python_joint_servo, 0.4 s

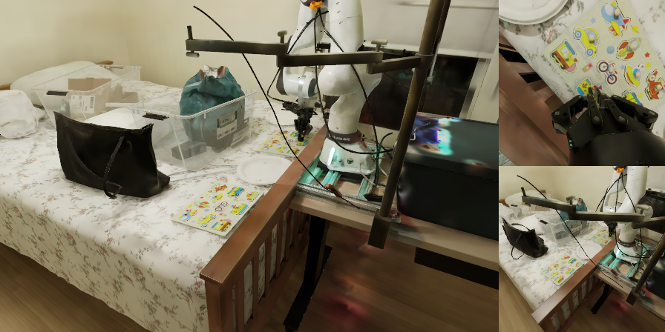R joints -33 18 -5 -158 50 170 40, 238 -231 40, 3 12 -99, 80 -60 -5, 12. Camera -228 1201 718, 41 -77 -49, -88 -47 0
arm.servo_j([-0.583, 0.318, -0.080, -2.756, 0.872, 2.961, 0.705])
arm.gripper.move(0.012)

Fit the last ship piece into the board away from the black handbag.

arm.servo_j([-0.594, 0.327, -0.070, -2.750, 0.884, 2.967, 0.691])
arm.gripper.move(0.000)
